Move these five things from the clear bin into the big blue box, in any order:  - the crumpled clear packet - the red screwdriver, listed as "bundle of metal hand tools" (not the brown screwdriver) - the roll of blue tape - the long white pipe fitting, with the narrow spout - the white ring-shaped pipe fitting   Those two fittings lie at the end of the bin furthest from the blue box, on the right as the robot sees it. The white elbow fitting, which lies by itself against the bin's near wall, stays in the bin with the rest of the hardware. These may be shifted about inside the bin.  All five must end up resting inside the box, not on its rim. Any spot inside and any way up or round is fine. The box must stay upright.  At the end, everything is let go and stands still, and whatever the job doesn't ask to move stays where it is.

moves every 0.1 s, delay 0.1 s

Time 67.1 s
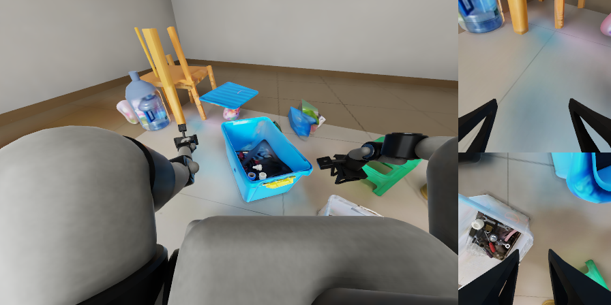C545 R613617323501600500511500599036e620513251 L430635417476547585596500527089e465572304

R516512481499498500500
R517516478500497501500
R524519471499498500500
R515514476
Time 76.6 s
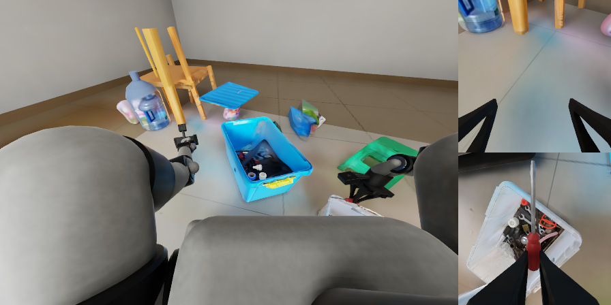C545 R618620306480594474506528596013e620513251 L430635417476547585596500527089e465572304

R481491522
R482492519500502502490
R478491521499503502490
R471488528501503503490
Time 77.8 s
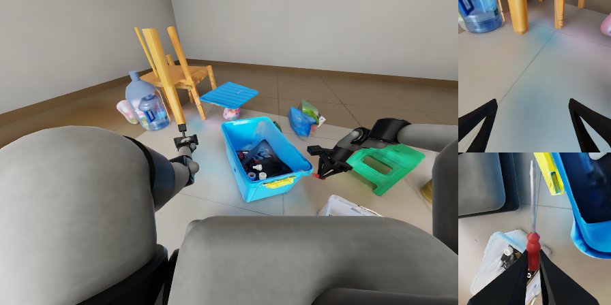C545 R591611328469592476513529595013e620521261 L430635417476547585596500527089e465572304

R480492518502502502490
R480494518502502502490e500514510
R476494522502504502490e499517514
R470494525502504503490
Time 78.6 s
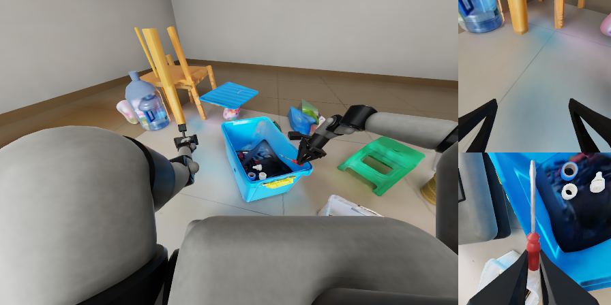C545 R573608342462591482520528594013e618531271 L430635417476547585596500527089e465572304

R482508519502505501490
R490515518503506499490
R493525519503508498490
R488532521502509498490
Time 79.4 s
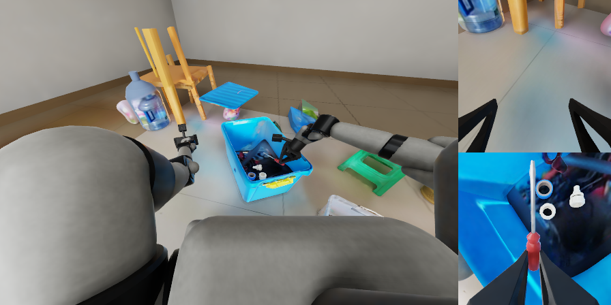C545 R563623355460592493537523590013e611547282 L430635417476547585596500527089e465572304

R494525509501506498490
R494525510501506498490
R496531514502508497490
R495535518502510497490
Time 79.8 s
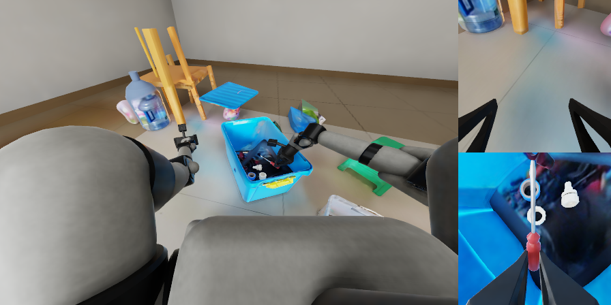C545 R561633358462592497544521587013e608554284 L430635417476547585596500527089e465572304

R494526508500506499490
R495525508501506499490
R498524513502507498490
R498524514502507497490
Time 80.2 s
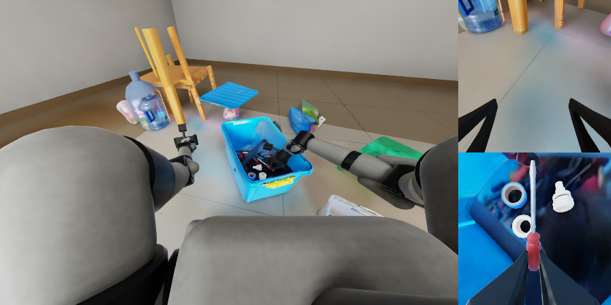C545 R559644363464593502553519583013e602563287 L430635417476547585596500527089e465572304

R496522508501506498490
R498518507501505498490
R500514507501503499490
R501511507
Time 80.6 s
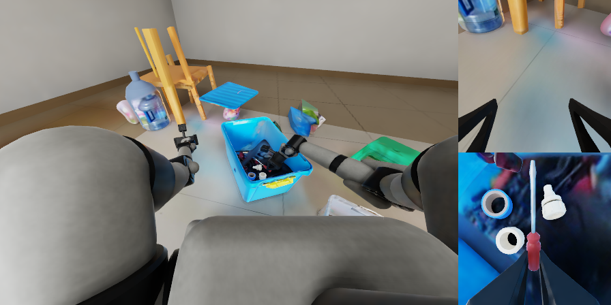C545 R556651365465594504557518580013e597567289 L430635417476547585596500527089e465572304

R501510506
R500508505
R500508505
R500508506
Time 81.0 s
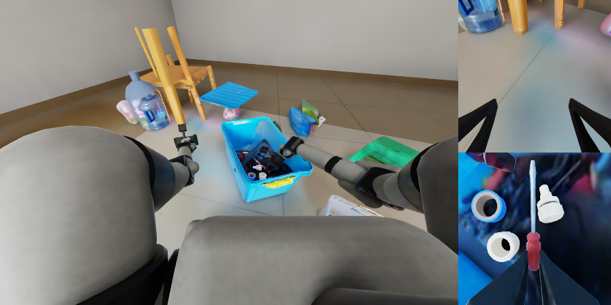C545 R556654367465594505558517580013e595569290 L430635417476547585596500527089e465572304

R501508505
R500506504
R501503503500501499514
R503502502500501499514
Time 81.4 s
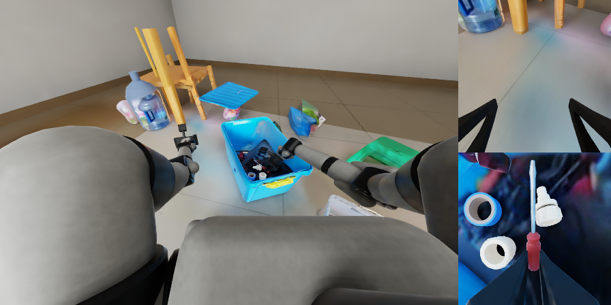C545 R555656368465594505558517580013e593570291 L430635417476547585596500527089e465572304

R503501502500500499513
R504501502
R504501502
hold
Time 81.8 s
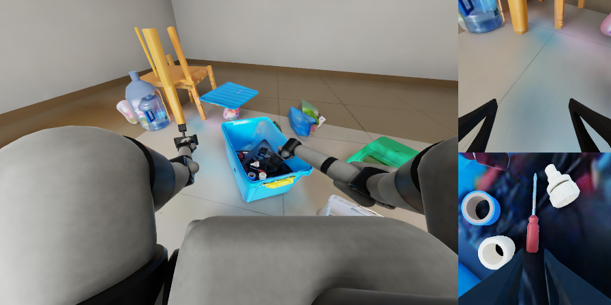C545 R556657367466594505558517580025e593570291 L430635417476547585596500527089e465572304

hold
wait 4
R504486494
R508471488
R515457482499499499500
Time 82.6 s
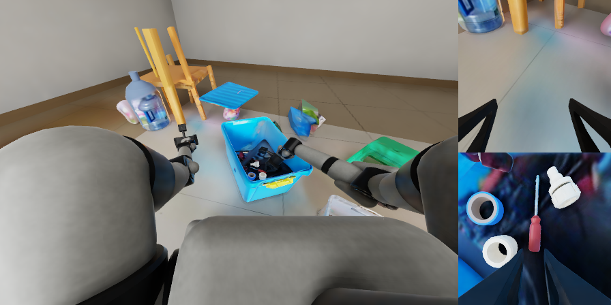C545 R555651366464593504557518580025e596567290 L430635417476547585596500527089e465572304

R523454480497499498500
R522451478496498499500
R520450478495498499500
R520449476495498499500
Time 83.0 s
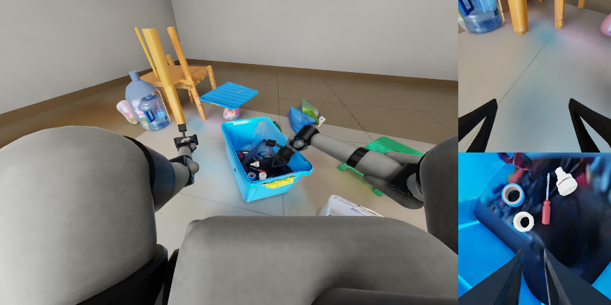C545 R562632359465594500555521581025e607555284 L430635417476547585596500527089e465572304

R519449477496497499500
R523451474495497499500
R526454472495497499500
R528467471495497499513
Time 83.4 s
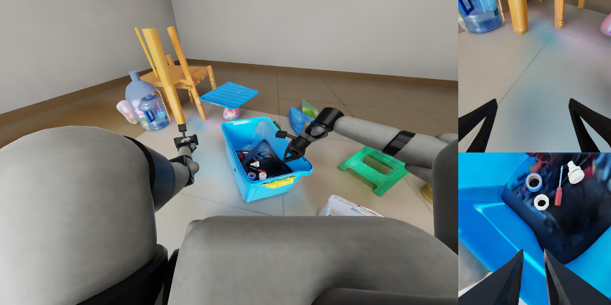C545 R568614351464593493551525582025e614542279 L430635417476547585596500527089e465572304

R529479473496496499513
R527486473496496500508
R528495472496496500515
R529502472497496500515
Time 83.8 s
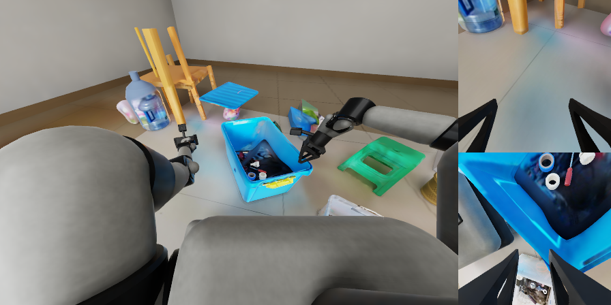C545 R580604340466593487546529584043e619529269 L430635417476547585596500527089e465572304

R530506472497496500509
R519506479496498501500
R519508479497499500512
R521509477498498500512
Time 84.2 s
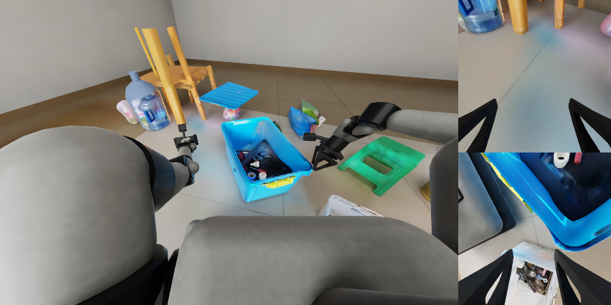C545 R588605333466592483541531586055e621522262 L430635417476547585596500527089e465572304

R530512470497498499508
R519508480
R519509481498500499510
R522512477498499499509
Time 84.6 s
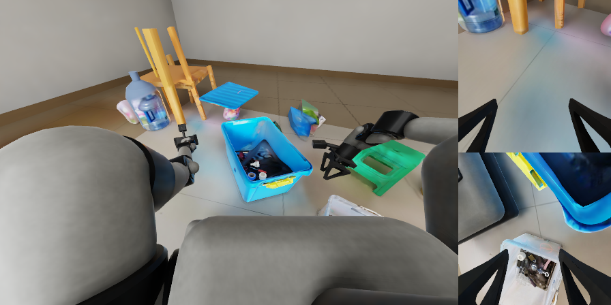C545 R596608325467592480538533586066e621518257 L430635417476547585596500527089e465572304

R528515470497499498506
R521510480
R520510482500501498507
R522513478500500498507
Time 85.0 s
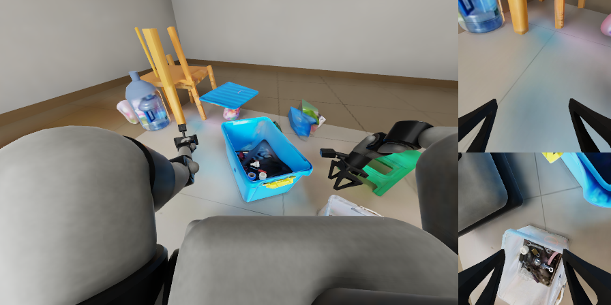C545 R604612318468592478537534587073e621515254 L430635417476547585596500527089e465572304

R528517470498501497505
R520511481499501497500
R519511482500501497505
R521514478500500497505
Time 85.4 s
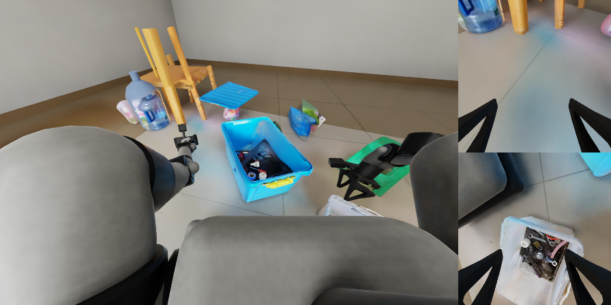C545 R611616310470593477538533586079e620513251 L430635417476547585596500527089e465572304

R527519470499501496500
R518512480499501497500
R517512481500501496500
R519515477501501496500
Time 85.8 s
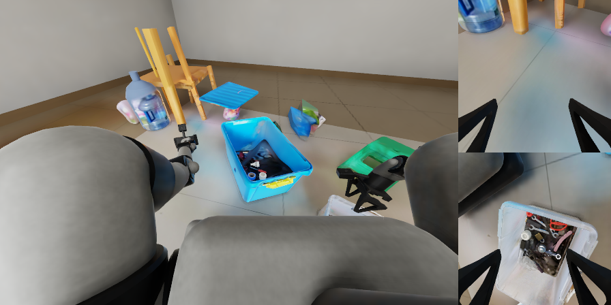C545 R618622302474594477539532586081e619511250 L430635417476547585596500527089e465572304

R525519471500502495500
R517513478499501497500
R515512482500501497500
R518516478501501496500
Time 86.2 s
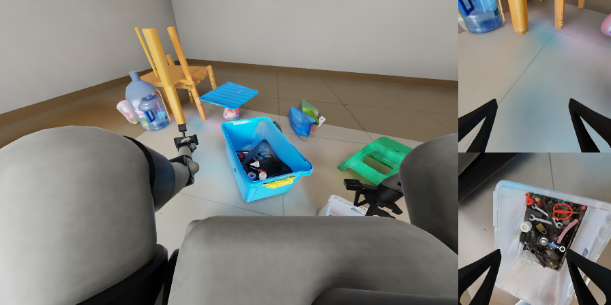C545 R625627295478595478541530586081e619511249 L430635417476547585596500527089e465572304

R525520470500502494500
R516514477499502496500
R515512481500502497500
R518516478501502496500
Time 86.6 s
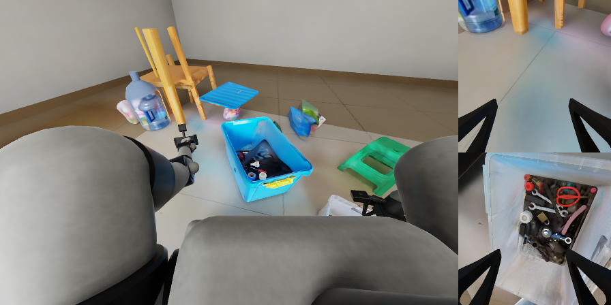C545 R631633287482596479544527586081e619512249 L430635417476547585596500527089e465572304

R523520471501502494500
R513514477500501497500
R514512481500501497500
R519516478501502495500
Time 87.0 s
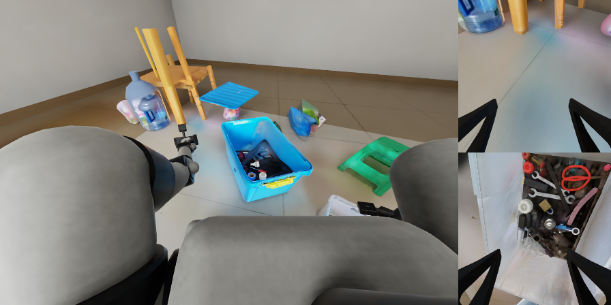C545 R638639278487597480547524585081e620514249 L430635417476547585596500527089e465572304

R522520472501502494500
R511515478
R509516481500501498500
R514518479501501497500
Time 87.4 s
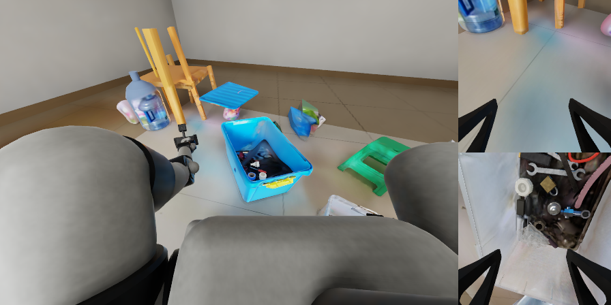C545 R645645270492598481550520584081e621517250 L430635417476547585596500527089e465572304

R518520475500502496500
R510516480
R505515486500501498500
R505515489
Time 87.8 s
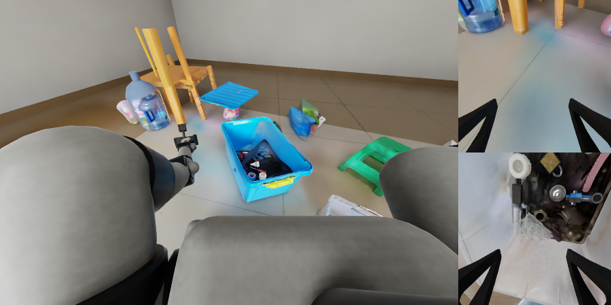C545 R651650264496598482552518583081e621521251 L430635417476547585596500527089e465572304

R505515487
R503513489500501499500
R502510493
R502508494
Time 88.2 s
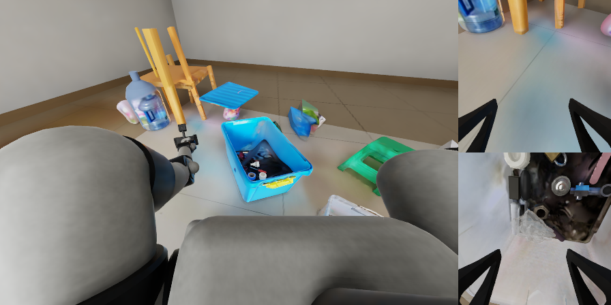C545 R653655261498598482553516583081e622526252 L430635417476547585596500527089e465572304

R502507493
R502507494
R501508494501500499500
R501507495
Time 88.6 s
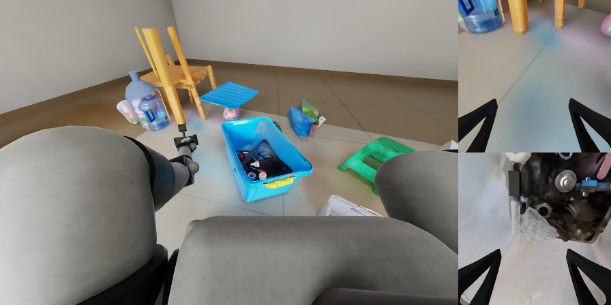C545 R654657258499598482553516583081e622528252 L430635417476547585596500527089e465572304

R501504497
R501502497
R500501498
hold
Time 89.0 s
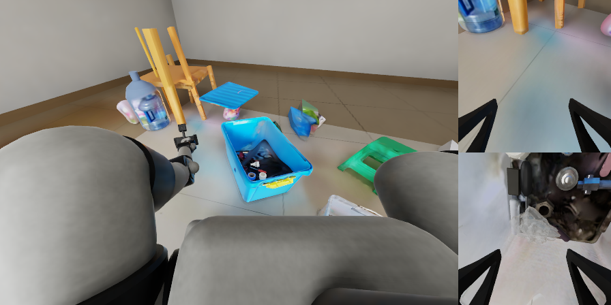C545 R654658258499598483553515583081e623529252 L430635417476547585596500527089e465572304

hold
hold
hold
R501516498499499501500
R503530496499498502500
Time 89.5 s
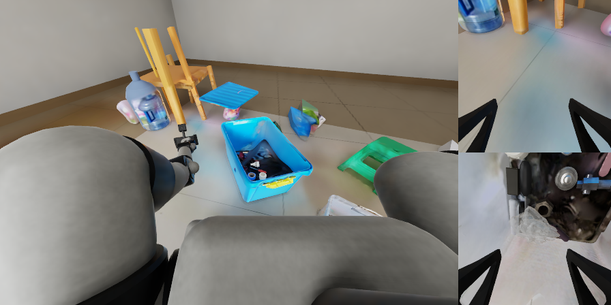C545 R655659257499598483553515583081e623530252 L430635417476547585596500527089e465572304

R499533494499498503500
R495530495
R498529495
R498526496
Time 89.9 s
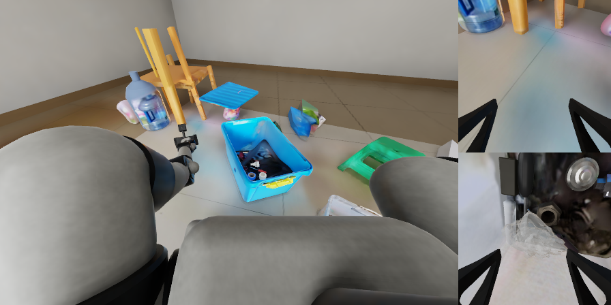C545 R656671255498598481551517584081e623542253 L430635417476547585596500527089e465572304

R496522497
R497512498500499501460
R500505500500499500460
R501501501500500500460
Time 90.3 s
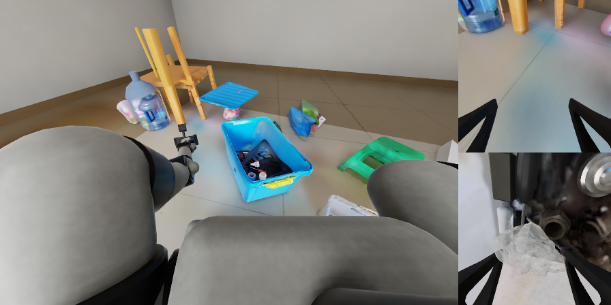C545 R655677254497598481550518585075e622548253 L430635417476547585596500527089e465572304

R501501501500500500460
R501501501500501500460
R501486503
R501471505
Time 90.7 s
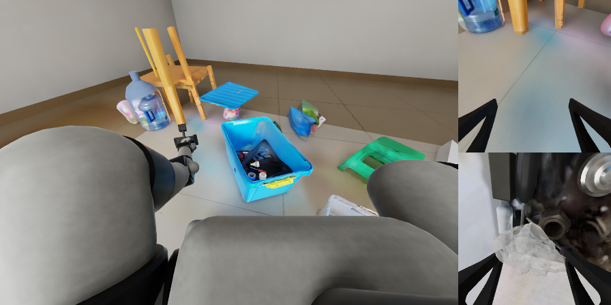C545 R654676254496598481550518585074e623544253 L430635417476547585596500527089e465572304

R503452510
R511440513
R511435515
R509436514
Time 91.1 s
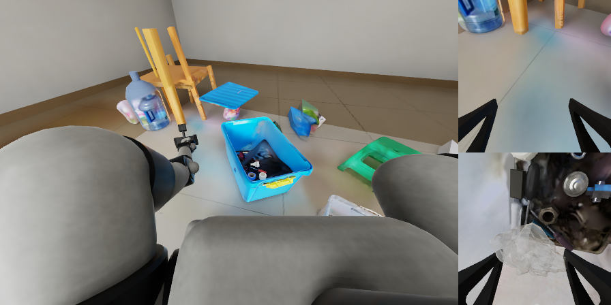C545 R654656259496598482549518585074e622530252 L430635417476547585596500527089e465572304

R506460506
R505484501
R500499497
R498501497
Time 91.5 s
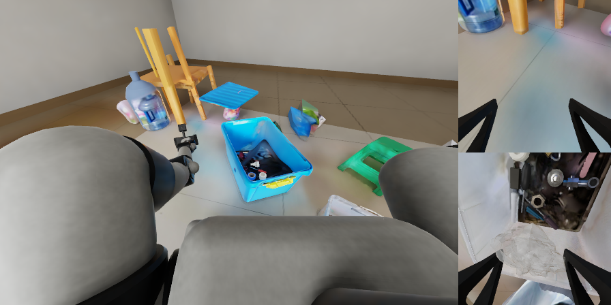C545 R657645262498599483550516585074e621519251 L430635417476547585596500527089e465572304

R498502497
R498501497
R498501498
hold
hold
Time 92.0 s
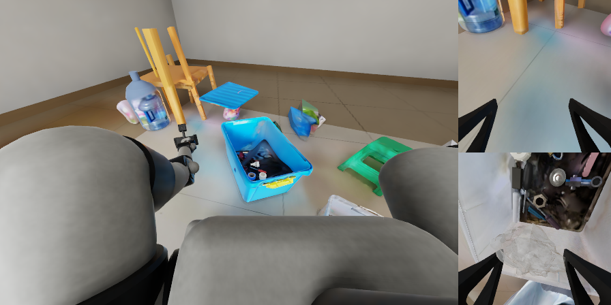C545 R657645261498598482550516585074e621518250 L430635417476547585596500527089e465572304

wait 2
R491483508500499505490
R482466516500498510490
R479468526501498512490
R482480529501498512490
